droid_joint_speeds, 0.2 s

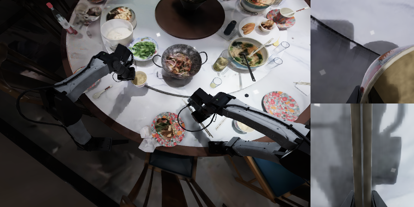R joints 43 87 56 -61 -5 10, 166 -226 66, -8 5 -100, 54 -84 -8, 14. L joints -28 117 101 -57 4 -29, 405 174 111, 22 -20 -95, -2 -98 20, 7. Camera 42 1 718, 31 3 -95, 2 -100 -3

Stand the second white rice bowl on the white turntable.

[-0.22, 0.05, -0.23, 0.21, 0.01, -0.41, 0.91, -0.04, 0.55, 0.80, -0.25, -0.14, -0.39, 0.98]
